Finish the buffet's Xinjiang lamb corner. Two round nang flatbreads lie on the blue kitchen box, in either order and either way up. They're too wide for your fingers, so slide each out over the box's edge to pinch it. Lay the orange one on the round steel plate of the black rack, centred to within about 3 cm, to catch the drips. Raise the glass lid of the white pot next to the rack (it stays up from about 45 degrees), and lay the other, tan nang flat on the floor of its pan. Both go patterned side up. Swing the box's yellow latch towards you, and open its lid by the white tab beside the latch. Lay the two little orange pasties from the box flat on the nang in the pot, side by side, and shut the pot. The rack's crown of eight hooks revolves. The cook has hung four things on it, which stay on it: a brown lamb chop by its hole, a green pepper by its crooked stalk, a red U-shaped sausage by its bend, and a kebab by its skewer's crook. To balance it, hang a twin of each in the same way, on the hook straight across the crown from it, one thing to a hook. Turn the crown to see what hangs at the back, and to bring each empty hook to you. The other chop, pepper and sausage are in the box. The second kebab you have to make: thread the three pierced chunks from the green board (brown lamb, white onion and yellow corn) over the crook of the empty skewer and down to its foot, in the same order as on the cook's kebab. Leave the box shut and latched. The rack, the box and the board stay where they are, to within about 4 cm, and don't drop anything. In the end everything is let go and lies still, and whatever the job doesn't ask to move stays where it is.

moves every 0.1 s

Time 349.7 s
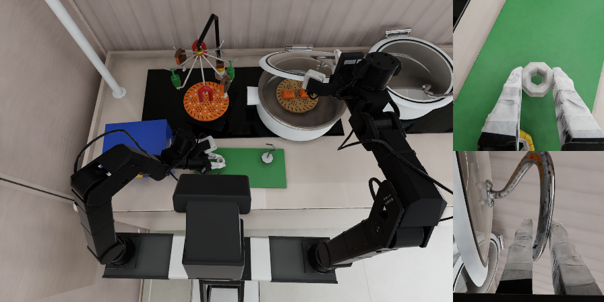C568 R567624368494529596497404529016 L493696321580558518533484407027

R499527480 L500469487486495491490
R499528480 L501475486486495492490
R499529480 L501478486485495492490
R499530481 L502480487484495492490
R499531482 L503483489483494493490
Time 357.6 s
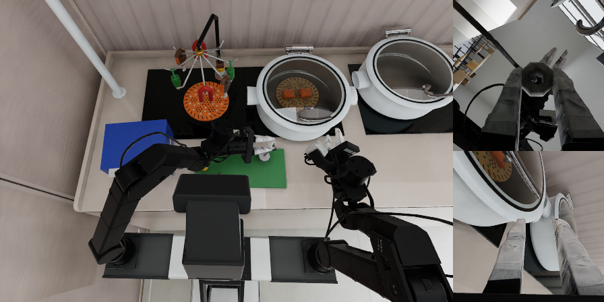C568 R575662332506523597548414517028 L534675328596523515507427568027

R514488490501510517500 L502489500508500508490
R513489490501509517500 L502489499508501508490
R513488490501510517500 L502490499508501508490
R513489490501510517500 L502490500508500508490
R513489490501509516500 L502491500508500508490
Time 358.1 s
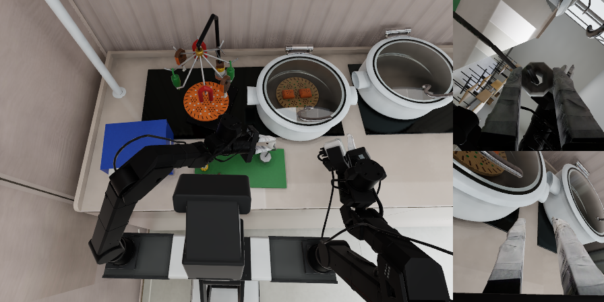C568 R582658327516527595577437505028 L534675328590539520522421557027

R514489490501509516500 L502491499508501508490
R514489489501510517500 L502492499507501509490
R514489489501510517500 L503492499509501511490
R513489490500509516500 L504492499511501513490
R513489490500510516500 L506493498511501514490
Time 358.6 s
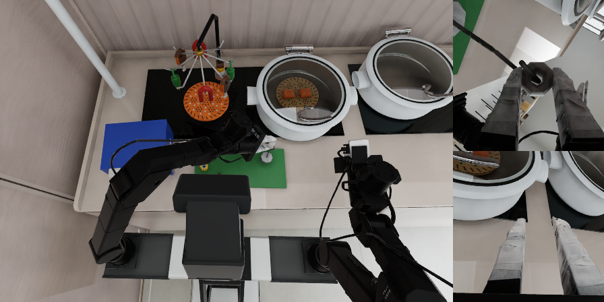C568 R588656321522534591593464491028 L533673328580554527539420545027

R513488490501510517500 L506495498511501514490
R513488489501509517500 L507498498511502515490
R514489489501510516500 L506501497510502516490
R515488489501511516500 L507502497510501516490
R514489489501510516500 L507503497511501516490
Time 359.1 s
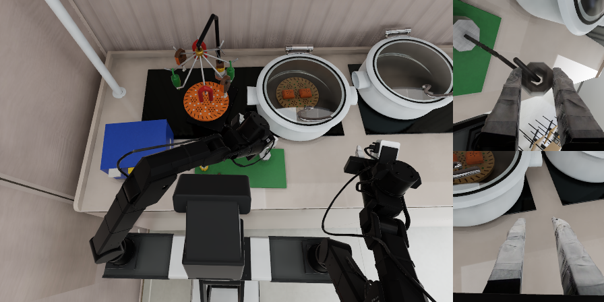C568 R594653316524542588597494476028 L533672328562568539561427529028

R510491493501506509500 L509507496511502515490
R505493497501503502500 L509511496510503513490
R501496499 L509518496509504510490
R500497500 L508521497509505508490
R500497500 L507520496512506509490
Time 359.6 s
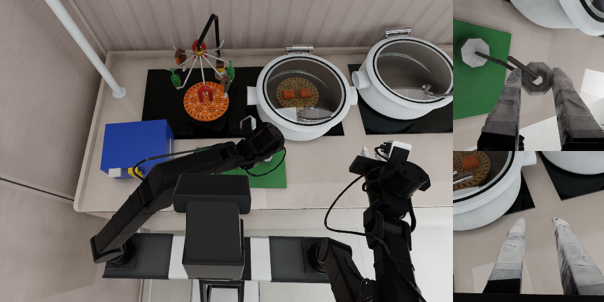C568 R596652315526543587596499472028 L536676327552569550575435512028

R500497500 L506518496514506511490
R500498500 L505513495513506513490
L504511495512506514490
L503510497512506515490
L503509497512506515490
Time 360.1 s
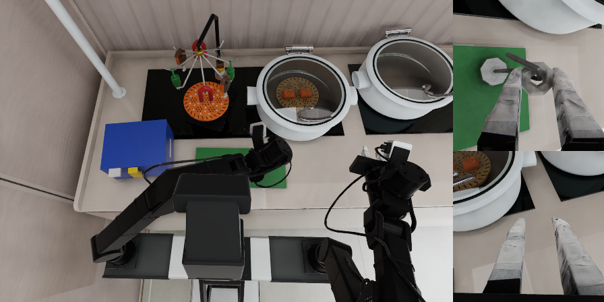C568 R596651315526542587596499472028 L537679327542566563588453490028

L503509497512506516490
L503510497511507516490
L503510498511506516490
L502509499511506516490
L503509498510506516490
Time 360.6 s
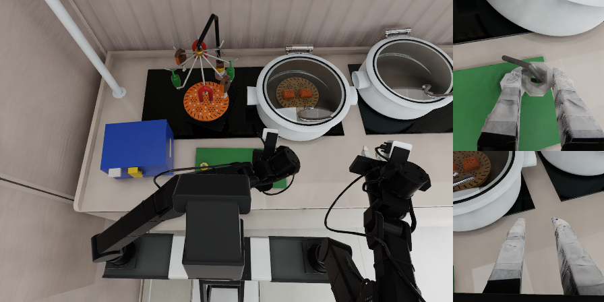C568 R596651315526542587596499472028 L537681326532561573595482474028

L502509499510505516490
L502509499510505517490
L501510499509504518490
L501511500509503518490
L501512500510503518490
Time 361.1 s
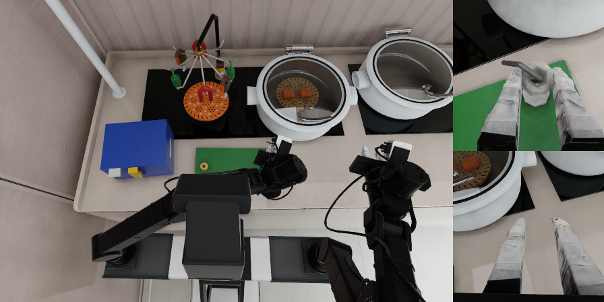C568 R596651315526542587596499472028 L536681327520553582593516467028

L500516500509504517490
L499517500508504516490
L496518502503504510490
L495519502499504504490
L494518503495504497490
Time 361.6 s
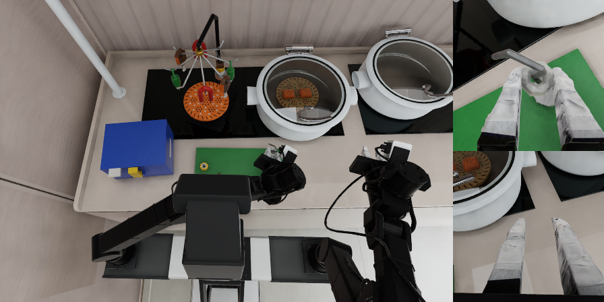C568 R596651315526542587596499472028 L536689327518550585586533462028

L495513505492504490490
L495513505490503486490
L495513505491502486490
L495509504494501492490
L496508503496501495490
